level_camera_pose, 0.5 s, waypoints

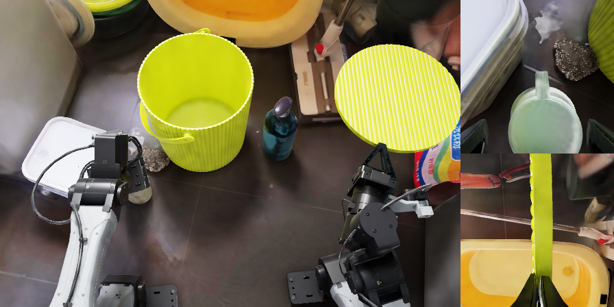R 285 711 329, 35 -2 94, 2 100 1, 5. L -240 870 346, -15 85 50, 97 1 26, 70. Camera 1032, 0 91 41, 100 0 0
R571678332535498594502600501005 L440717337485585550597501526070

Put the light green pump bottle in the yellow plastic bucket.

R571678332535498594502600501000 L441717338488584552597499524070
